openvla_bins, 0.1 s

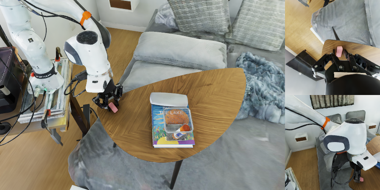R -134 50 860, 13 69 71, 78 -51 36, 37. Camera 748, 0 -57 -82

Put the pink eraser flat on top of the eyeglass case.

129 128 128 127 129 127 104
